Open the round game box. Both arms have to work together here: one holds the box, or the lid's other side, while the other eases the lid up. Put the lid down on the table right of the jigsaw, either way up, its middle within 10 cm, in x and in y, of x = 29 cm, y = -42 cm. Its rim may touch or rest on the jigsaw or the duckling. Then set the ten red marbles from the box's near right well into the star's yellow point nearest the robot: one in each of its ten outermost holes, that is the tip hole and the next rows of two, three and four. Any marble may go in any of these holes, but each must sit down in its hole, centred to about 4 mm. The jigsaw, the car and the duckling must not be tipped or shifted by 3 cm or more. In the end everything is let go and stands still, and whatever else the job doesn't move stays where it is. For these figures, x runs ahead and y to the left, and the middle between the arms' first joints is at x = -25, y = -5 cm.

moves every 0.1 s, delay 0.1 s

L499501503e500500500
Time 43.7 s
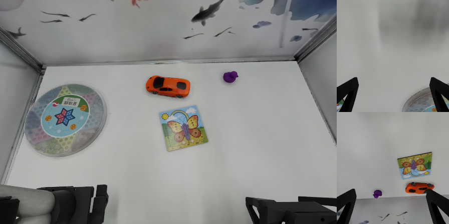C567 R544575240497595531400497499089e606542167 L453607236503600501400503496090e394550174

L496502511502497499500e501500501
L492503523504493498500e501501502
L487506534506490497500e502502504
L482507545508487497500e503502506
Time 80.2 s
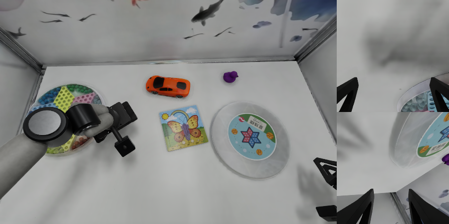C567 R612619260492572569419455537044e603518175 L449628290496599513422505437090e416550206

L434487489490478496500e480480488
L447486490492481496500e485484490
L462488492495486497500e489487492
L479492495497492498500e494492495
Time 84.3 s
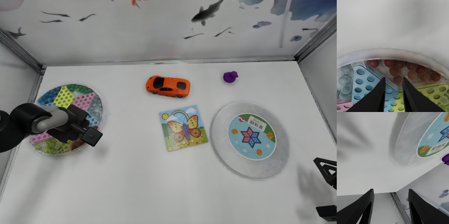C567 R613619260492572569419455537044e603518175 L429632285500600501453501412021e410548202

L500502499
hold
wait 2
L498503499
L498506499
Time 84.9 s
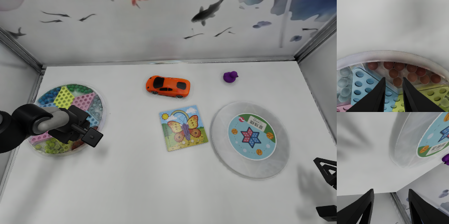C567 R613619260492572569419455537044e603518175 L429632284501600501452501412021e411548202

L498509498
L500510499
L502508501
L502505501
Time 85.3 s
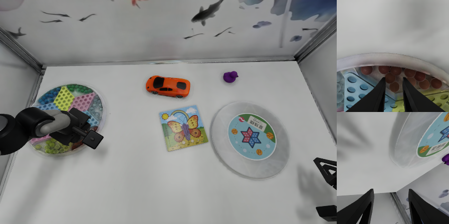C567 R613619260492572569419455537044e603518175 L428636284500600500452500412021e411549202

L502502501500499500495
L501500501500499500495
hold
hold
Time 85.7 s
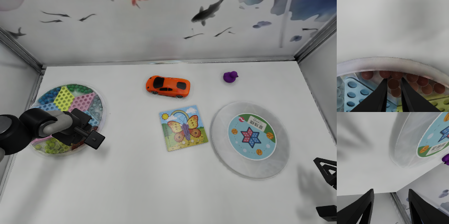C567 R613619260492572569419455537044e603518175 L429637284500600500452500412016e412550202

hold
hold
L499500501500500500493
L500500501500500500493
hold
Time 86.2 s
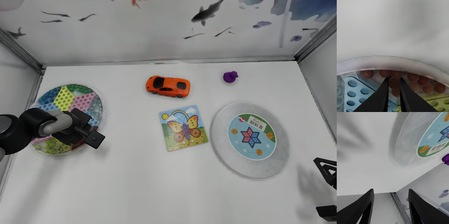C567 R613619260492572569419455537044e603518175 L428637284500600500453501412013e412550202

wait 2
L500498499
L498496499
L498490499
L498486499
L497482500
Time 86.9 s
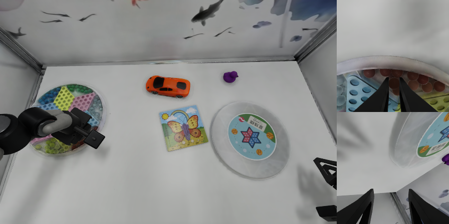C567 R613619260492572569419455537044e603518175 L429634284501600501452501412013e411549202

L497482500
L497487499
L492492501
L487496501
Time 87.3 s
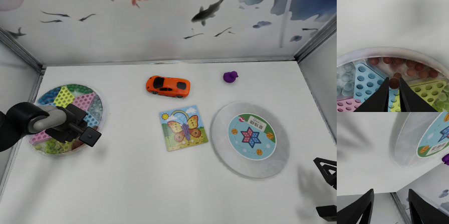C567 R613619260492572569419455537044e603518175 L428629285500600501452501412013e409546201

L486497500
L486496501
L488496501
L489496502
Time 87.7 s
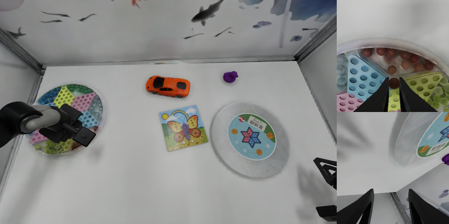C567 R613619260492572569419455537044e603518175 L424629284500600500452500412013e409546201

L490497502
L491497502
L493497502
L493497502
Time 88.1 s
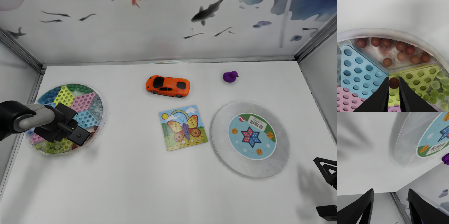C567 R613619260492572569419455537044e603518175 L421629284500600500452500412013e409546201

L493497502
L494498502
L494498502
L493498502
